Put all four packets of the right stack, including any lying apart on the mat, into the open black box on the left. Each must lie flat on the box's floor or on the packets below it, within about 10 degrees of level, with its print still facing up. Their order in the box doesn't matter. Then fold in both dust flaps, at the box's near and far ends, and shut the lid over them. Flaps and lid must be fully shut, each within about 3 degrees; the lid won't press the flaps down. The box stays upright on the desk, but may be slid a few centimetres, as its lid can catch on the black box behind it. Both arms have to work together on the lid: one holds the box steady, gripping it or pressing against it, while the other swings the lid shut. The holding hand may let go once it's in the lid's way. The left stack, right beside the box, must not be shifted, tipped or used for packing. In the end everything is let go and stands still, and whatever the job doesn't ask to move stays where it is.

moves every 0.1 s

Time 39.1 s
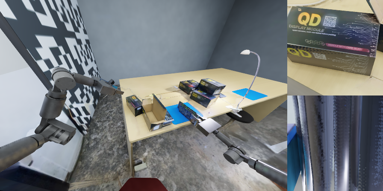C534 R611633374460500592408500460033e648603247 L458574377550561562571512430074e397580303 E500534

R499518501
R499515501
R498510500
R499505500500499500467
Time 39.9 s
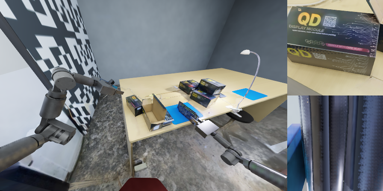C534 R610639374459500591409500459026e645605249 L458574377550561562571512430074e397580303 E500534

hold
hold
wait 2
R500493500499499503490 L503499498
R500487500497498506490 L505497496500501500500
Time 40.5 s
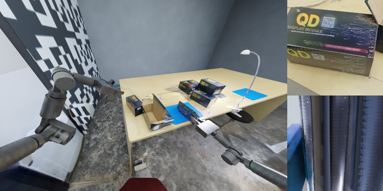C534 R611638374459501591409498459026e646605249 L459573377550561561571512430074e397580303 E500534

R500474500494495511490 L505497496
R500463500492493515490 L505496496500502501500
R493452501489494519490 L507494493500503501500
R485447500485495523490 L510492491501503500500
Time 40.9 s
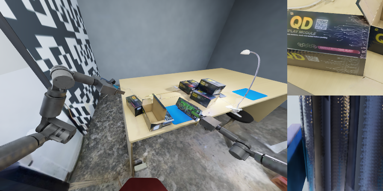C534 R608624374451502587417470454026e653595249 L461572374552561560569512428074e398579304 E500534

R477448500482498523490 L512491489501503500500
R470451500480500522490 L514490487500504501500
R467453500480500522490 L516488485500505501500e514493504
R466452500480501522490 L517487484501505501500e516494504
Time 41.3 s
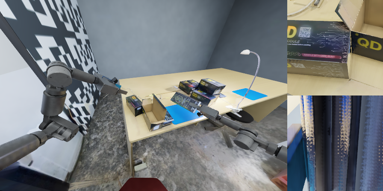C534 R594601374448512584439426472025e657585250 L468567368555561557563514424074e402576305 E500534

R465453499480501522490 L518486483501506500500
R462454498480501522490 L519486483501506500500
R458458496482502520490 L519486483501505501500
R455462494484503519490 L519486482500506501500
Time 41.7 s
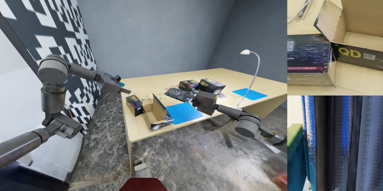C534 R577583373445519582467406500025e652588260 L476560360559561553556515419074e407571307 E500534

R451469492487504516490 L518486483500506501500
R448474490490505513490e456527541 L518486483501505501500e519490502
R446482487493506510490e446530540 L518486483501505501500e520491501
R443490484494507508490 L519486483501506500500
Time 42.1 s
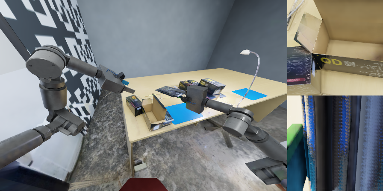C534 R555574368450522583486403518025e633598276 L484554353563561548549517414074e414566308 E500534

R444497483497508504490 L516487485501505500500
R444500482501508502490e426523523 L515489486500504501500
R445504481501508501490e419524514 L513491488500504501500
R445506480500508501490 L511491490501504500500
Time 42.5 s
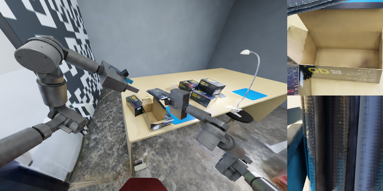C534 R531576361461522589491402520025e604606285 L490550347566561544543518412074e418562308 E500534

R452503483501507500490 L508493493
R460503486501506500490e445506496 L505496495500501501500
R473502490500504500490e460505493 L505497495500502501500
R482501493500503500490 L505496495
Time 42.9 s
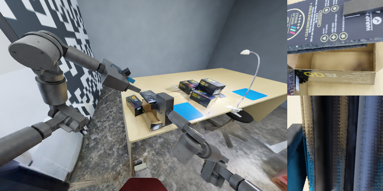C534 R516577356468522592492402521025e584608285 L493548344566562543541518410074e419560308 E500534

R492499497 L503497497
R497498499
R500499500
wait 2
R500505499
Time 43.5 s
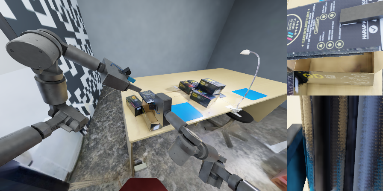C534 R515577355469521593493402520025e582608284 L493547344566562543540519410074e420559308 E500534

R501511498
R502522496
R503530495500499500490
R504540494
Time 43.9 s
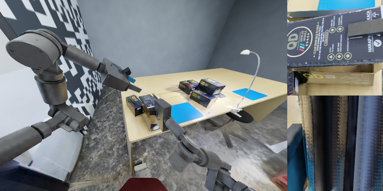C534 R516588353468521592493402520025e587614278 L493547344566562543540519410074e420559308 E500534

R504545493499500500490
R506544493e514526464
R509540495499499500490e513525460
R516527500
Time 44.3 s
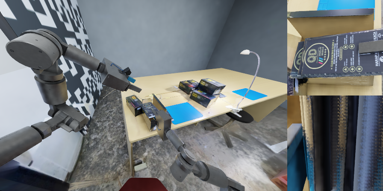C534 R519605351468523592493403522025e594623265 L493547344566562543540519410074e420559308 E500534

R522513504498500499490
R519505505
R514502504e507503492
R507500502e501504493
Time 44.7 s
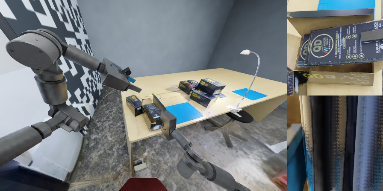C534 R526608353468524592492403523025e599625262 L493547344566562543540519410074e420559308 E500534

hold
hold
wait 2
R500502501497500499490
R499504503495500498490
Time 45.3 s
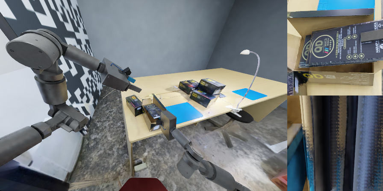C534 R526609353468528591491404526025e598624263 L493547344566562543540519410074e420559308 E500534

R498503506492500497490
R497504507489501497490
R496503510487501496490
R495503512486500495490
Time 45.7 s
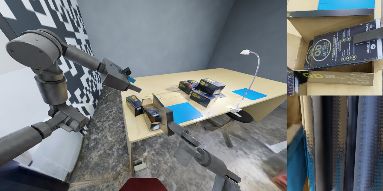C534 R525611357471545584485411543025e591618273 L493547344566562543540519410074e420559308 E500534

R494501514486499496490
R494503515486500496490
R493503516486500495490
R493504517487499495490
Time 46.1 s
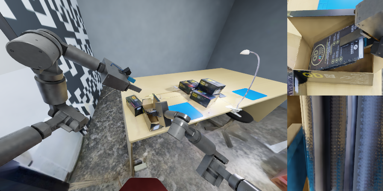C534 R523613364475565572479424561025e583607285 L493547344566562543540519410074e420559308 E500534

R494504516490500497490
R494506514492500498490
R495506511495500498490
R497504508497500499490
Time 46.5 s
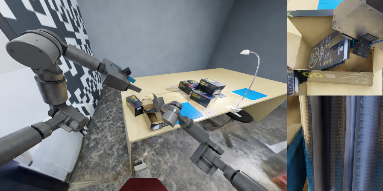C534 R521616369478573565477432569025e579600291 L493547344566562543540519410074e420559308 E500534

R499505502496500499540
R500505498495500498540
R501507496493500497534
R501509494492500497509
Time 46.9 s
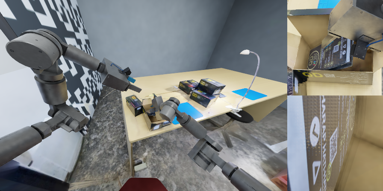C534 R521619369480579558475439575072e577596293 L493547344566562543540519410074e420559308 E500534

R501511493492500497500
R501512494492500497500
R502513493492500497500e500492504
R502514493493500498500e501494504
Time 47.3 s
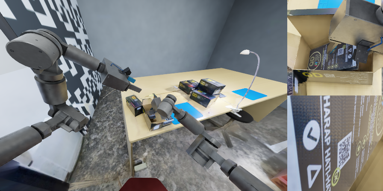C534 R521623366483586549472448581073e575593294 L493547344566562543540519410074e420559308 E500534

R503513494494500498500
R503511494495500498500
R501506497497500499500
hold
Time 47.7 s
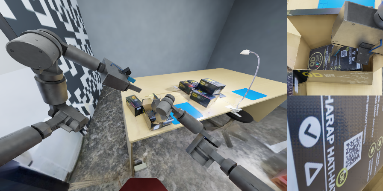C534 R522628364485589543471455584073e575592294 L493547344566562543540519410074e420559308 E500534

hold
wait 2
R503494497501500500500
R505489493502501500500
R508486490502501501500
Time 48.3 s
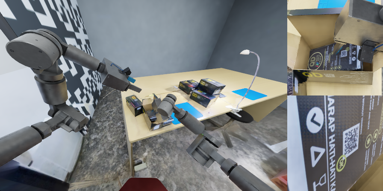C534 R523624362485588545471453583073e575592294 L493547344566562543540519410074e420559308 E500534

R509484487502500501500
R507491487
R504499488
R503501488
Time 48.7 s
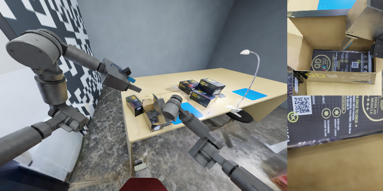C534 R525621356484587546472451582073e577594294 L493547344566562543540519410074e420559308 E500534

R503501488
R502491493
R500482499
R501470492503500501500
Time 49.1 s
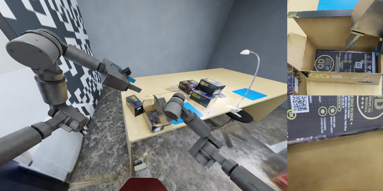C534 R526615353484587547472451582073e577594294 L493547344566562543540519410074e420559308 E500534

R504462482506500502500
R509468468507497502460
R514476456507494503460
R517496451506492503460
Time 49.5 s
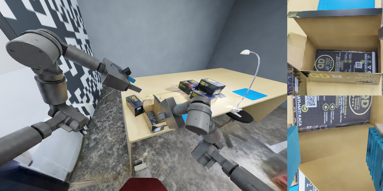C534 R530603338477581555469441574028e579596292 L493547344566562543540519410074e420559308 E500534

R516511451506491502463
R511525467505493503481
R507535483506495503500
R505529492504498502500
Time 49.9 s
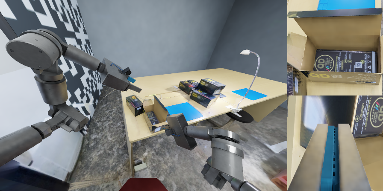C534 R534613325468574559465433566000e588611282 L493547344566562543540519410074e420559308 E500534

R503520496502499502500e512522476
R501509498e503512486
R500503499
hold
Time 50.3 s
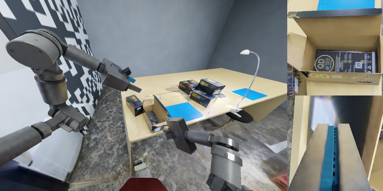C534 R535617325467573560465432564000e590616277 L493547344566562543540519410074e420559308 E500534

hold
hold
R501501501 L499505506500499499460
R500501501 L499510511500497498460
R499501502 L499519519500494497460
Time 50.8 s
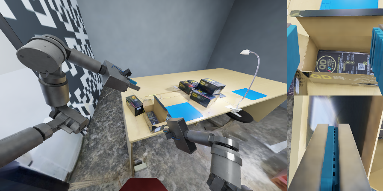C534 R535617325467573560465432564000e591616277 L493550347566560545543518412029e419563307 E500534

R499502503501501500500 L499525526500492496461
R499503504 L498534534500490495480
R499503504e496505494 L498539539501488494500
R498503505501501500500e495506493 L498541541500487494500
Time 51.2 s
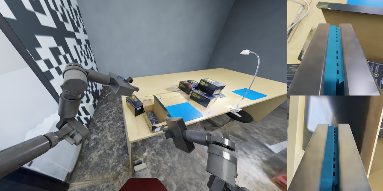C534 R534618327468572561466431564000e590617275 L493565363563554556559514420000e418579305 E500534

R497504505 L498542542500487494500e493533490
R498504506501501501500 L498542542501487494500e493530489
R498504507 L497542542501488494500
R498505508501501501500 L498541541500488494500
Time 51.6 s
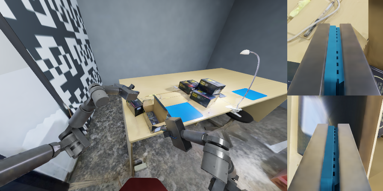C534 R533619330467571563468429563000e591619273 L492583382555548568574509434000e417592300 E500534

R498505508502501501500e499506491 L498541541500487494500
R498504507e497506491 L499540539501488494500
R498504505501501500500 L501540537500489495500e507509494
R498504505 L507539530500492496500e506503497
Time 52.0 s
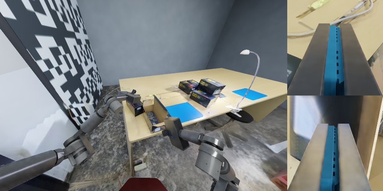C534 R532621332468569565469428562000e590620271 L492600399546544577585501448000e422599296 E500534

R499503505501501501500 L511536524501495498500
R499502504 L515533517
R499502503 L519530510
R500502502 L514521506e505495502
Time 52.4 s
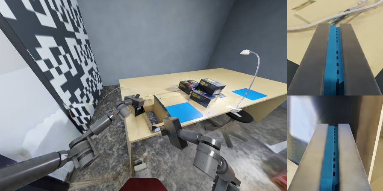C534 R532622334468568565470427562000e591621270 L498615405544543579587500451000e428599295 E500534

R500502502 L509514504e499494505
R499499503502502501500 L507507497
R499496504504504501500e493504494 L508502490
R498491507506506502500e490504492 L512498480
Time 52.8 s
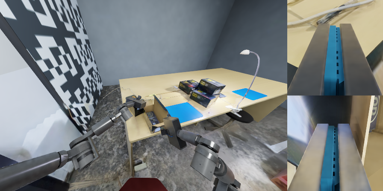C534 R532621335470566569473425560000e590622269 L501617404544542579587501451000e428599295 E500534

R496488509508508503500 L515495472e494510495
R494487517506506502500 L515495467e492509496
R492487524503503501500 L512494466
R490495527 L511506469
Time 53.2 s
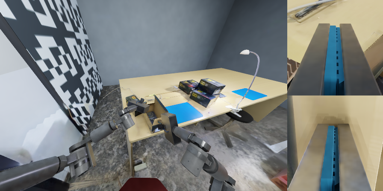C534 R528616344474559576480419556000e586620270 L508614389544542579587501451000e427605291 E500534

R490503528 L510516473
R493510522 L507519482
R494514516 L505517490
R496513511 L502513495
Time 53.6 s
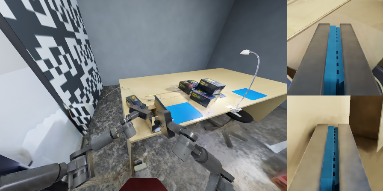C534 R525620352474559577481419556000e586619272 L510621382544542579587501451000e428610286 E500534

R498510507 L501510499
R500508504 L500505500
R500507501
R500506500 L500501499
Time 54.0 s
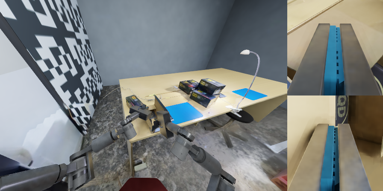C534 R525623354474558577481419555000e587620271 L511622382544541579587501451000e428611285 E500534

R500506501e508500501 L500500499
R500505501e508498503
R501503500 L500500500
R502496499
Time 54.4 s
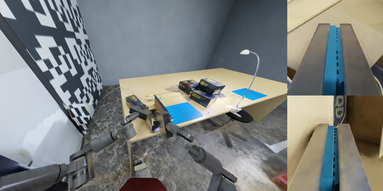C534 R524623354473557577481418554000e588619272 L511622382544542579587501451000e428611285 E500534

R502489499 L500499500
R506481490501498501500 L500496499
R511474482503495502500 L500493498
R523476472505491502500 L498489495501500499500
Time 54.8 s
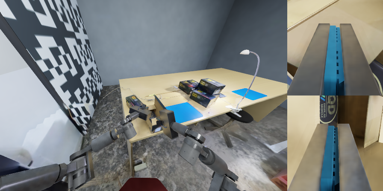C534 R527616349470557577480418553000e590619273 L511622382544543579587500451000e428611285 E500534

R532479463507487503500 L497486492502500499500
R544483481505492502500e536511476 L495492485504500498500
R553485501502497500500e528504486 L494498478506500497500
R538488520 L495507483504500498500
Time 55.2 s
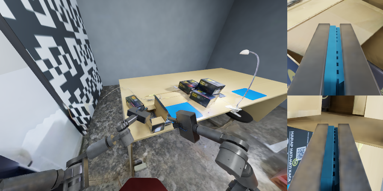C534 R547607343459550576476414544000e606622266 L509618374546536581587500451000e425616280 E500534

R522488535 L497512491502500499500
R502492536 L499509496
R487495534e479494517 L500508499
R487496524e479497512 L500507500
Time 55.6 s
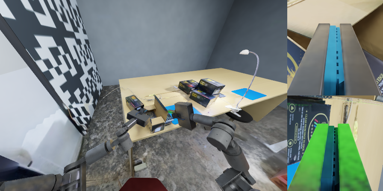C534 R547604356459551576475414544000e605618272 L508621373546534582587500451000e423619277 E500534

R491497516 L500506500e504504493
R496499508 L500503500e504503494
hold
hold
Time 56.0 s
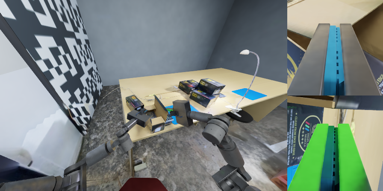C534 R545604360459550576476414544000e602617275 L509622373546533582587501451000e424620275 E500534

hold
R495499497
R490498494
R484499493 L500501499
R479500492
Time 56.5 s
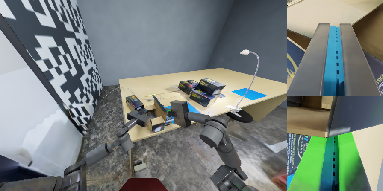C534 R540603358459550576476413544000e598617275 L509622373546533582587501451000e424620275 E500534

R478503492 L500502499
R478505492e480506493 L500502499
R479508493e481508490 L500502499
R480511493 L500502499
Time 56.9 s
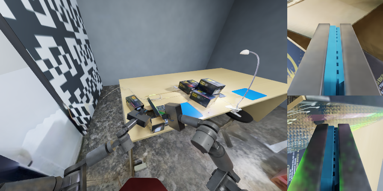C534 R531605354459550576476413544000e591619273 L509622373546533582587501451000e424620275 E500534

R484510494 L500502499
R488509496 L500502499
R494506498 L498497497
R498502499 L497492496
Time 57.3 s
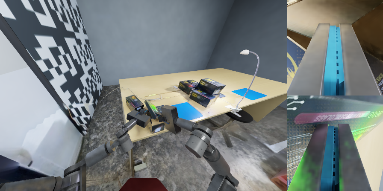C534 R526608353459550576476413544000e589621270 L508622372546534582587500451000e424621274 E500534

L490494493
L484496490
R500501500e507499502 L489511492e495510485
Re508499502 L495524494e500512480
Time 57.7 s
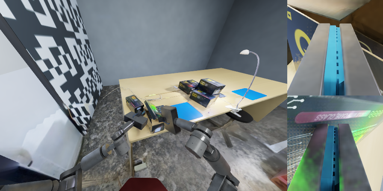C534 R526609353459550576476414544000e590621271 L504624368546534582587500451000e421623271 E500534

R500501500 L500526496
L503524499
L504517501
R499500500 L505510502
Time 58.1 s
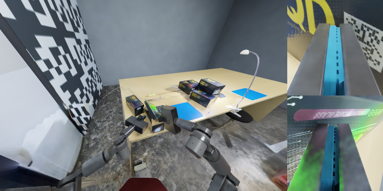C534 R526609353459550576476413544000e590621270 L505633368546535582587501451000e422626267 E500534

R496505499 L504504501
R493510498
R492513497 L501500500
R491514497 L501501500
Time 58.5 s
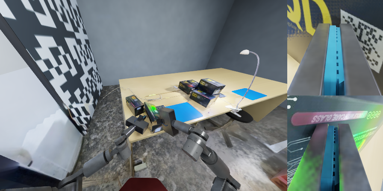C534 R523613352459550576476413544000e589622268 L505634368546534582587501451000e423626266 E500534

R493515497 L501501500
R494515497 L501501501
R495514498
R497513499 L500501500
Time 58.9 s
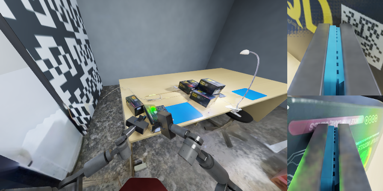C534 R521619351458550576476413544000e589624264 L506635369546534582587501451000e423626266 E500534

R498511499
R499510499 L501500500
R500505500
hold
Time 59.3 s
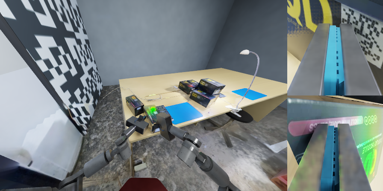C534 R520622351459550576476413544000e590625262 L506635369545534582587501451000e423626266 E500534

hold
hold
R499495500 L496499498
R500490500 L492499496
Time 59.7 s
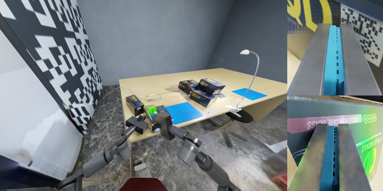C534 R521621351459550576476414544000e590625263 L505635368546534582587500451000e422626265 E500534

R502481496500499501540 L486496494500500500540
R504474493500499501540 L481493491500500500540
R511471485500500500540 L480483492500500500540
R518470476500500500534 L481474494500500500534
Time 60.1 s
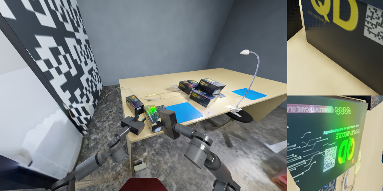C534 R524610345458550576476413544062e589623267 L497629364546534582587500451062e416627265 E500534

R517475477500500500519 L485474496500500500519e497500501
R514480481 L488478497e503500499
R509486486 L492484497
R506491491 L495490498
